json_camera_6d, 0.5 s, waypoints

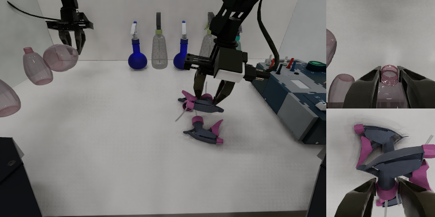R 111 -21 415, -12 78 62, -97 -21 8, 28. L -331 -210 613, 2 96 26, 100 -1 -1, 22. Camera 310, -1 -80 -60
{"right": {"position": [0.111, -0.021, 0.415], "rotation": [-0.190, 0.594, -0.782, -0.975, -0.210, 0.078], "gripper": 0.028}, "left": {"position": [-0.331, -0.210, 0.613], "rotation": [0.007, -0.265, 0.964, 1.000, -0.015, -0.011], "gripper": 0.022}}

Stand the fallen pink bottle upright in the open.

{"right": {"position": [0.094, -0.078, 0.392], "rotation": [-0.549, 0.572, -0.609, -0.795, -0.582, 0.170], "gripper": 0.000}, "left": {"position": [-0.241, -0.194, 0.570], "rotation": [0.266, -0.631, 0.729, 0.959, 0.253, -0.130], "gripper": 0.000}}
